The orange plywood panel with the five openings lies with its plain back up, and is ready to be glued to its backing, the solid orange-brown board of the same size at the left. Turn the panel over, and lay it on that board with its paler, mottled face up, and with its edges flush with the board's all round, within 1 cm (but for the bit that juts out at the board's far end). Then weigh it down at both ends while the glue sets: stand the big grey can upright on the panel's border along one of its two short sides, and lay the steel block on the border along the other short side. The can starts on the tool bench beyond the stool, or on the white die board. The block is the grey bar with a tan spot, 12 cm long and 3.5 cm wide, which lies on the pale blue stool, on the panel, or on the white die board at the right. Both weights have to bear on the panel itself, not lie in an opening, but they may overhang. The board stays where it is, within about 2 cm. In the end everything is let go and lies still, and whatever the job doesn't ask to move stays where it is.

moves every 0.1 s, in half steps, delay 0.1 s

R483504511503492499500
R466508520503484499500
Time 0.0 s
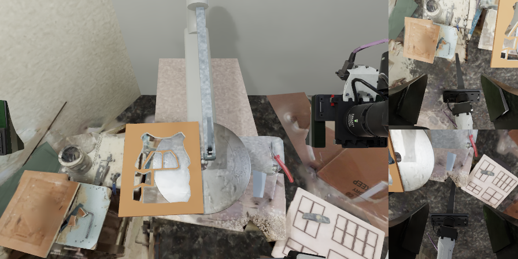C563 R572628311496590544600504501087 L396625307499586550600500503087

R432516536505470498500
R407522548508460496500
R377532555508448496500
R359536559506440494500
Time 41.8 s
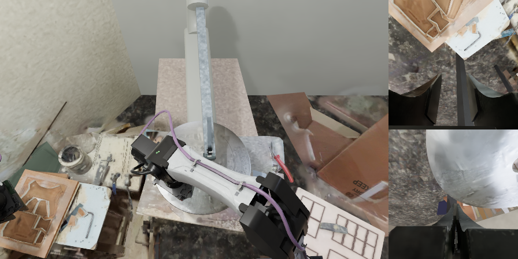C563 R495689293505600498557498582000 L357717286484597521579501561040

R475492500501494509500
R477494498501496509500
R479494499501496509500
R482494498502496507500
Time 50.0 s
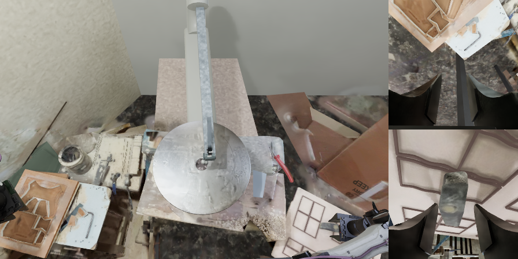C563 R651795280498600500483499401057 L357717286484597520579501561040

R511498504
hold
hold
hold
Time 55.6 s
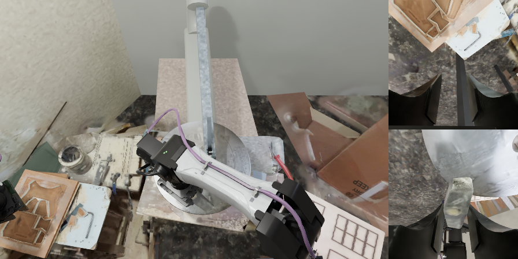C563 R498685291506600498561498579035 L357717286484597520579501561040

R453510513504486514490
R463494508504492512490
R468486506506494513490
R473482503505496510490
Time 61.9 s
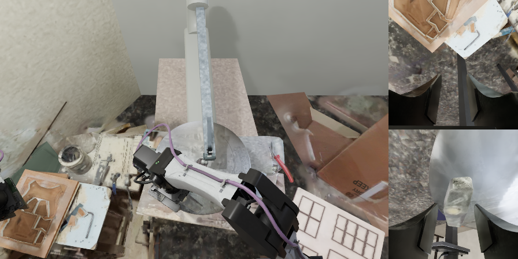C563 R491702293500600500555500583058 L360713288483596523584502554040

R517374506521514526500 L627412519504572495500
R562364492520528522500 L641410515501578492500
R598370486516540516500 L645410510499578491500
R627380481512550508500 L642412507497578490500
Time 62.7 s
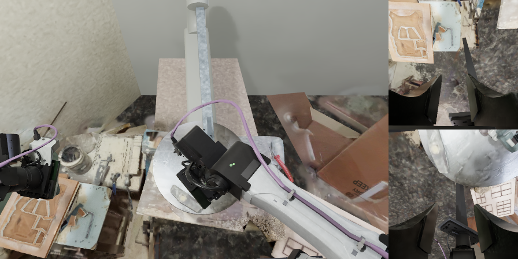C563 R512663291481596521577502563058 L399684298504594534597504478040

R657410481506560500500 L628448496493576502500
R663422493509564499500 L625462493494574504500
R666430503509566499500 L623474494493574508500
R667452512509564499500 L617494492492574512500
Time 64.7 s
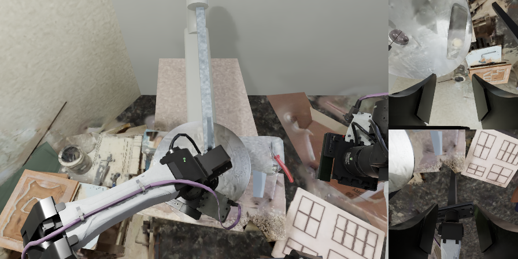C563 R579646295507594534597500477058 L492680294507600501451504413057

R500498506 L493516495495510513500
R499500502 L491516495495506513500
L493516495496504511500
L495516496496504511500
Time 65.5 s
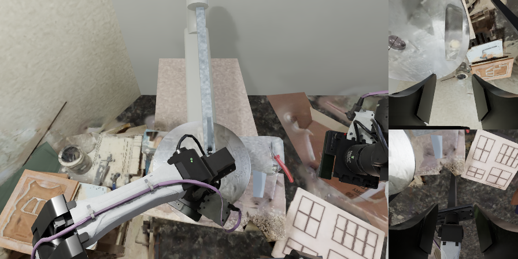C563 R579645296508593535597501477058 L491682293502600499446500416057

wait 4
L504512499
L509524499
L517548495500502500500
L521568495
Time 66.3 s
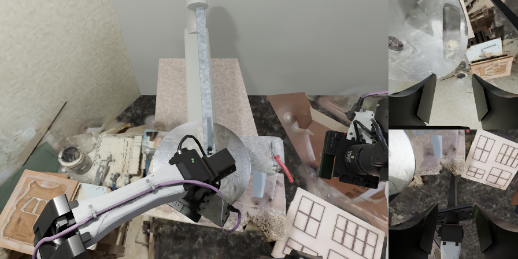C563 R579645296508593535597501477058 L491683293501600498446499416057

L518564496
L513566498
L511558504
L509556503
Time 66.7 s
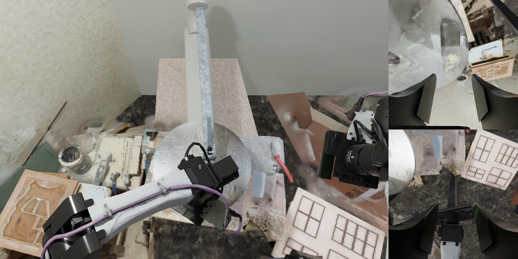C563 R579645296508593535597501477058 L493690292499600497444497417057

L509554503
L510548501
L508542501
L506540500
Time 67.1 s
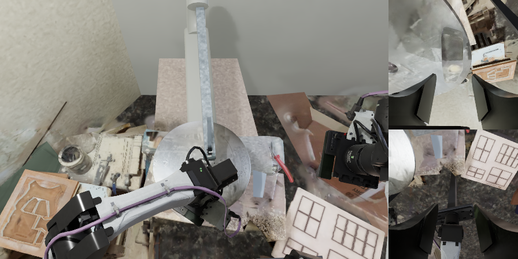C563 R579645296508593535597501477058 L493696292500600498444498417057

L504538499
L502540501
L502540501
L501532498
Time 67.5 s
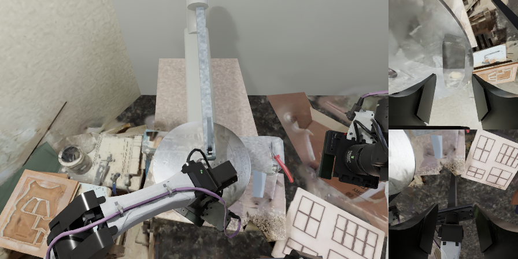C563 R579645296508593535597501477058 L494699292500600498444498417057

L502526501
L500520500
L501520498
L499520497
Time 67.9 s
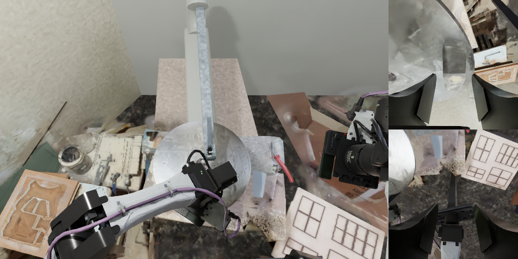C563 R579645296508593535597501477058 L494700292500600498444499417057

L499520497
L499516497
L502510501
L502504501
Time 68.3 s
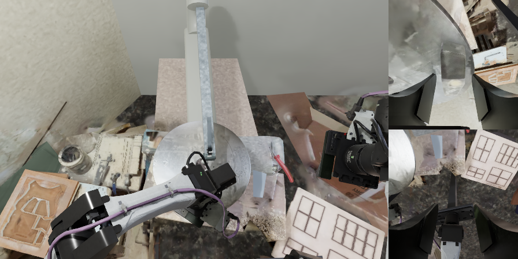C563 R579645296508593535597501477058 L494702292500600498445499417057

hold
hold
hold
hold
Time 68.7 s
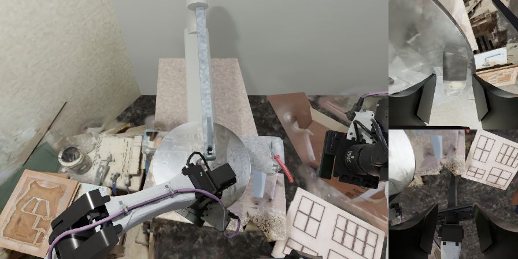C563 R579645296508593535597501477058 L494703292501600499445500416057

L498500499500502500460
L498500499500502500460
L500500500500502500460
L500500500500502500466
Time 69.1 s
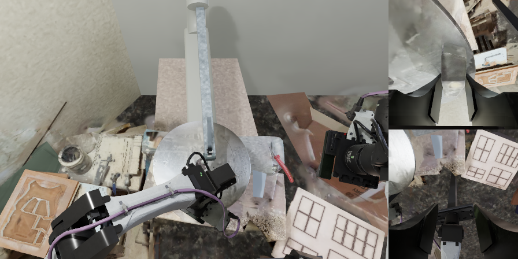C563 R579645296508593535597501477058 L494703292501600499445499416035

L501500498500502500466
L501500498500502500466
L502490501501502498490
L504482501501502496490
L509460505506502489490
L513438506508502484490
L499408510512490477490
L484380516515480469490
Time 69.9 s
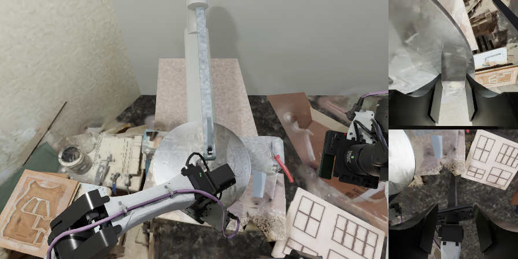C563 R579645296508593535597501477058 L493703292501600499445500416035

L445378519514456467490
L415390525511438468490
L386414530507422473490
L379436526504416476490
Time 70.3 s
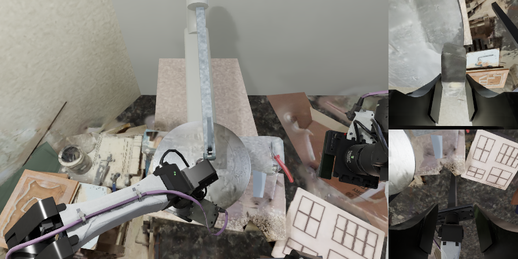C563 R579645296508593535597501477058 L481692292508600504462506408035

L383444519502416475490
L388442516503418473490
L390440519505418472490
L390442519505420472490
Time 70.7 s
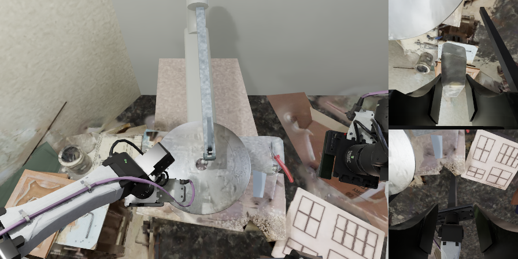C563 R579645296508593535597501477058 L457689294508600505504505400035

L389452514507420475490
L389462510504422476490
L389476504505422479490
L389486504505422480490
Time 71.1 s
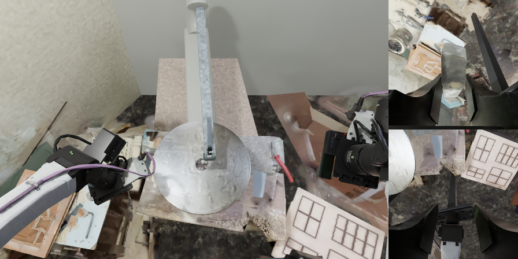C563 R579645296508593535597501477058 L435687295510599509546503411035

L391498502508424484490
L392508505510424484490
L394520507513426488490
L393530509514426490490
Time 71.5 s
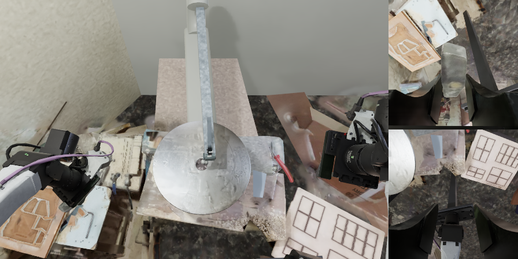C563 R579645296508593535597501477058 L413691292508599508579499438035

L392540513517426493490
L388550516517426495490
L386560517516426497490
L381566518513426500490
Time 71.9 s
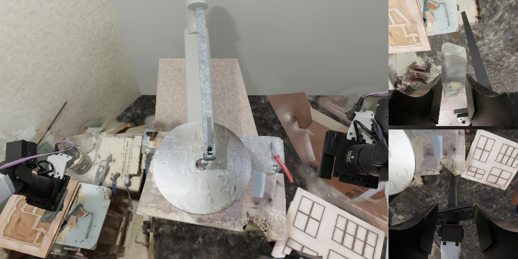C563 R579645296508593535597501477058 L394701288504599510597498476035

L377566519514426503490
L370566520515424505490
L366568515514424507490
L359570515511422510490
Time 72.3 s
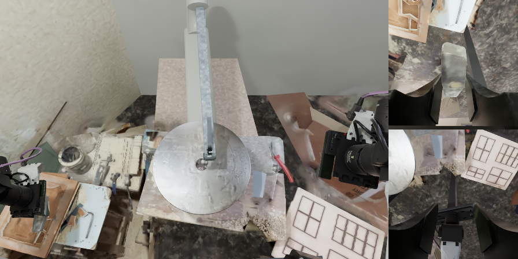C563 R579645296508593535597501477058 L377715283503600508599496516035

L351572514511422512490
L346576512510422514490
L346582497506422513490
L352590482502420511490
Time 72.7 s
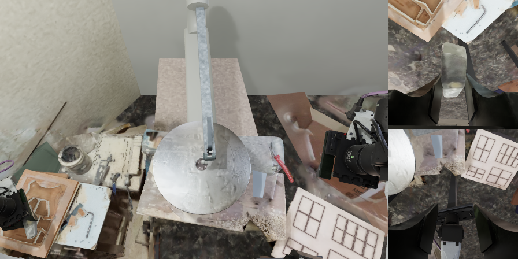C563 R579645296508593535597501477058 L359731280501600507584496554035

L360598470499420508490
L366602460498420506490
L377596459499426504490
L385586458497432503490
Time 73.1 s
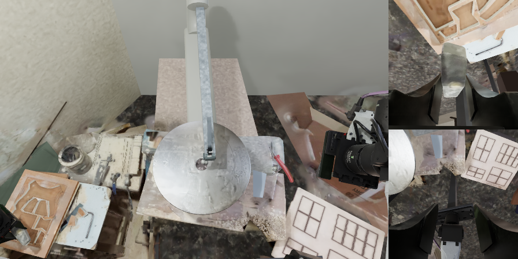C563 R579645296508593535597501477058 L341750272500600503556498583035

L406564467497444503490
L421550472497452501490
L448528480496464499490
L465514484497474497490
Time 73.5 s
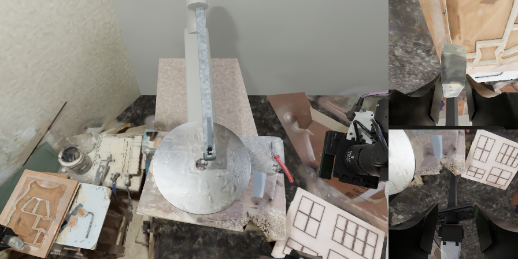C563 R579645296508593535597501477058 L327764267498600502532499595035

L483500488498482495490
L490492492498488495490
L491488495498492495490
L489488494499494497490
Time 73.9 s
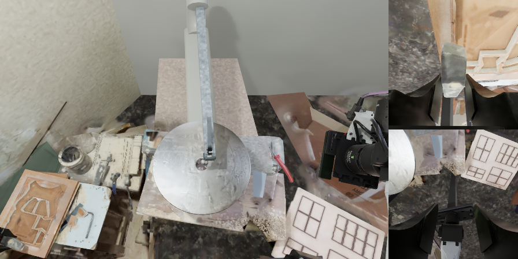C563 R579645296508593535597501477058 L326767266499600501525500597035

L489488494499494497490
L489488494499494497490
L489490494
L491492497
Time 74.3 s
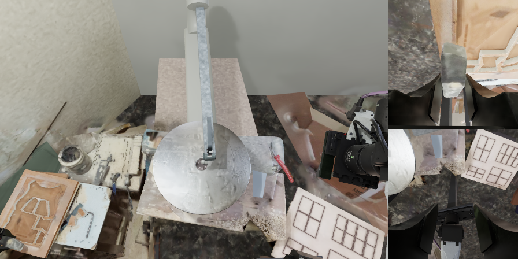C563 R579645296508593535597501477058 L325766265499600500523500597035

L499496497
hold
hold
hold
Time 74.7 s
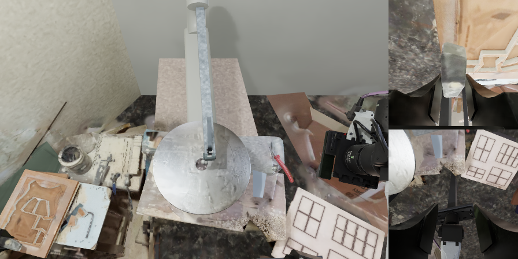C563 R579645296508593535597501477058 L324765265500600500522500598035

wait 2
L499512496
L501526492
L503544491499502502490
L501554490
L494554492501504504490
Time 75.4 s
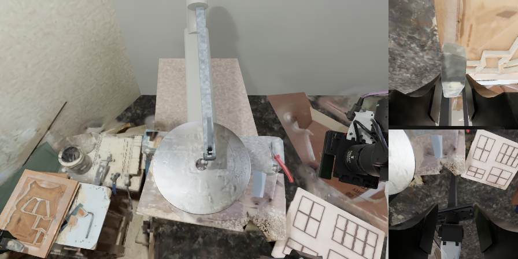C563 R579645296508593535597501477058 L326769264502600499522500598035

L484540497502504507490
L477530500503504510490
L475526504505504510490
L478526503503504510490
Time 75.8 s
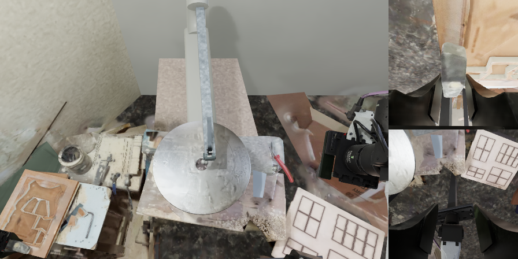C563 R579645296508593535597501477058 L328775262503600498521501598035

L482528502504504508490
L487526502502504505490
L487526502502506505490
L487524502502506507490
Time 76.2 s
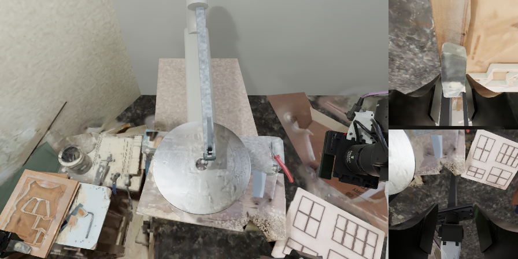C563 R579645296508593535597501477058 L327778263503600499521501598035

L487516502502504507490
L489512500502504505490
L487510502502504505490
L487508502502504507490
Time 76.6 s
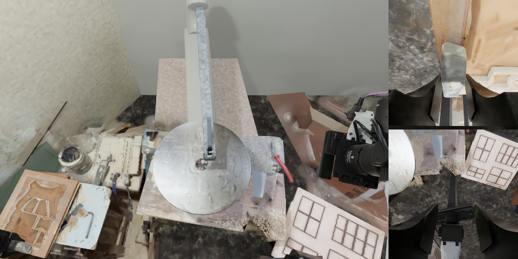C563 R579645296508593535597501477058 L327779263502600499521501598035

L489508500502504505490
L491508501502504505490
L492508499502504505490
L496506501
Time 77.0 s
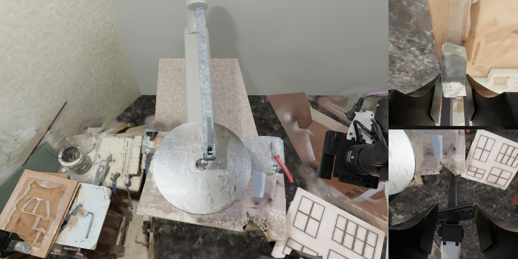C563 R579645296508593535597501477058 L326780263501600499522501597035

L497504501
hold
hold
L504500499
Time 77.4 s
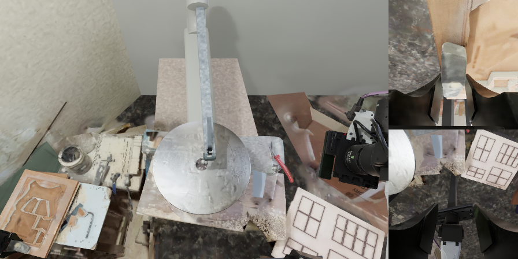C563 R579645296508593535597501477058 L325780263499600500523500597035

L506500500
L506500500
L506500500
L504500499
L504500499
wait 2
L503500499500500500526
L500500500500500500526
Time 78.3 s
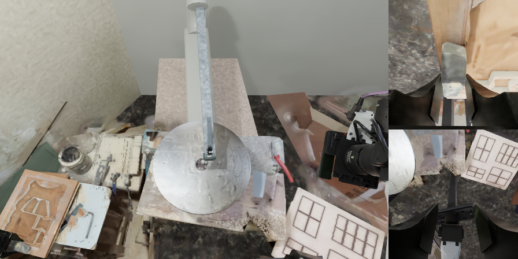C563 R579645296508593535597501477058 L325780263499600500523500597035

L500500500500500500524
hold
hold
hold
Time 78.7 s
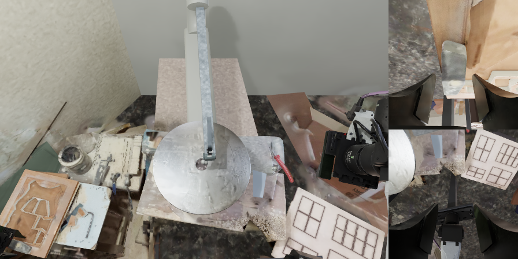C563 R579645296508593535597501477058 L325780263500600500523500597059

hold
L490494503
L485488505501500503500
L471476509502500507500
L457464513502500511500
L431436522506500519500
L405410530508500526500
L419384567513516530500
L448374601513530530500
L499380631512548525500
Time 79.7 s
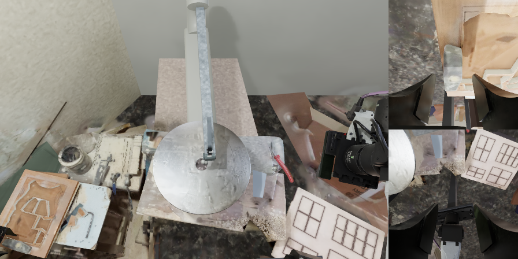C563 R579645296508593535597501477058 L319772265493600502525500597059

L532396657514560522500
L551404664514564520500
L550404661519564519500
L546400660521562520500
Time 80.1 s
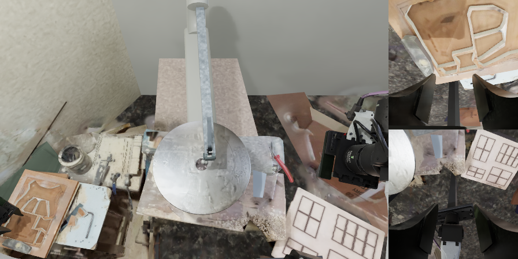C563 R579645296508593535597501477058 L329759285489599507553500585059

L544398666522562521500
L553406671521564518486
L565414673521566514486
L574440672516568510491
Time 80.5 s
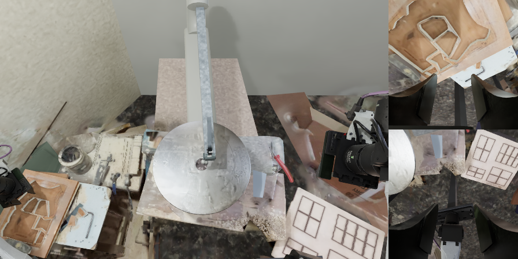C563 R579645296508593535597501477058 L340749308486598516578501562051

L577456673513568506500
L578492665509566503500
L590540644501564498500
L594584601490556492500
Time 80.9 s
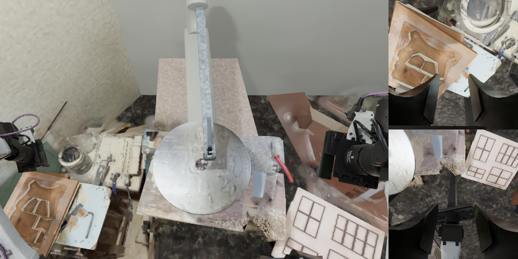C563 R579645296508593535597501477058 L351743337487595528595504531046

L593600568482548490500
L576580550484538490500
L558556552490532492500
L541530540496524494500
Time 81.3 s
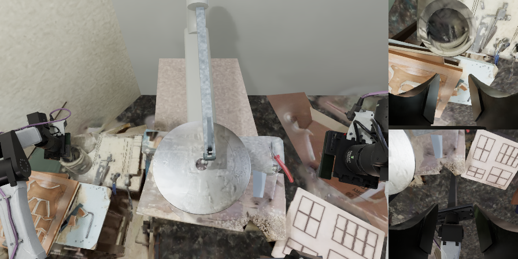C563 R579645296508593535597501477058 L364759349495597523600503507046

L532520530498518495500
L526512511496512492500
L521508507498508493500
L520506505498506493500
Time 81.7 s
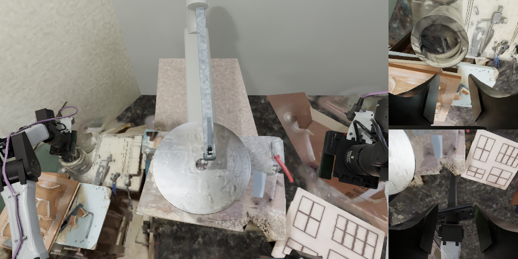C563 R579645296508593535597501477058 L366761353497598521600503500046

L519504507500504494500
L518504508500504494500
L518504510502504494500
L516504508501504496500
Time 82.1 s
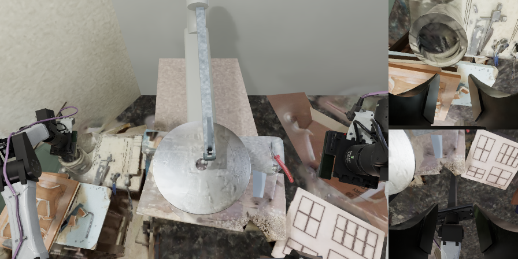C563 R579645296508593535597501477058 L367762353498598521600502499046

L513502505
L508502503
hold
hold
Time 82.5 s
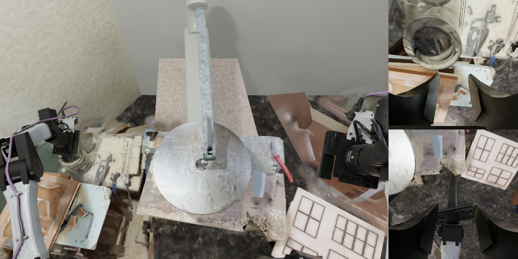C563 R579645296508593535597501477058 L369762354500598521600500498046

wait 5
L502514505
L510530508500502500500
L512550508
L517558506
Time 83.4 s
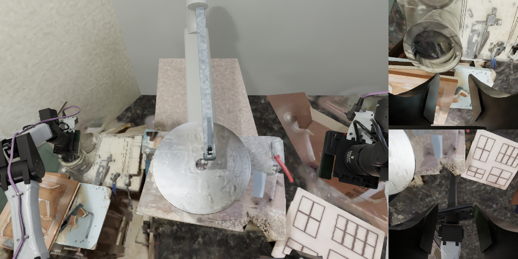C563 R579645296508593535597501477058 L369764355500598522600501497046

L517554506
L515536505498502499500
L508524507
L506518508
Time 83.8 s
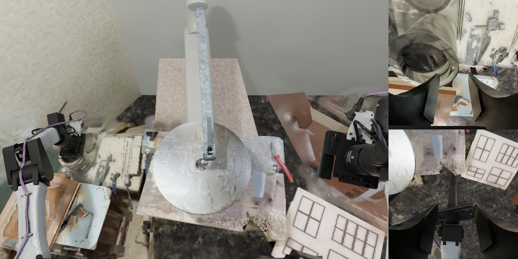C563 R579645296508593535597501477058 L371774356501598521600500496046

L504518508
L506520500
L508520494
L508518496
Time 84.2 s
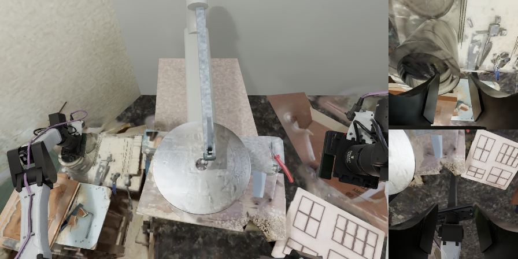C563 R579645296508593535597501477058 L370777357500598522600501496046

L509518499
L508512501
L507506498
L508502496
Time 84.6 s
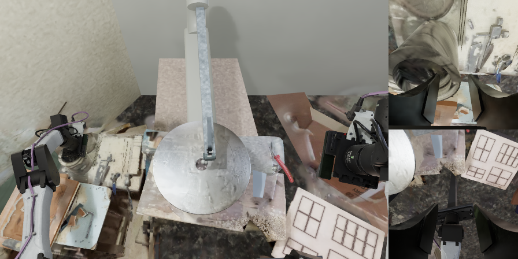C563 R579645296508593535597501477058 L370779358500598522600501496046

L507500498
L507500498
L507500498
L507500498
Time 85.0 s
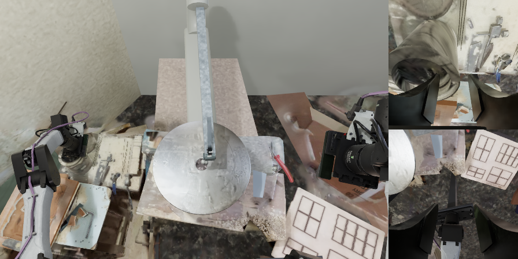C563 R579645296508593535597501477058 L371779357501598521600500495046

hold
hold
hold
hold
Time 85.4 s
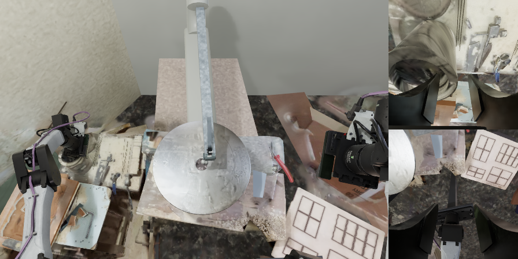C563 R579645296508593535597501477058 L372779358501598521600500495046

hold
hold
hold
hold
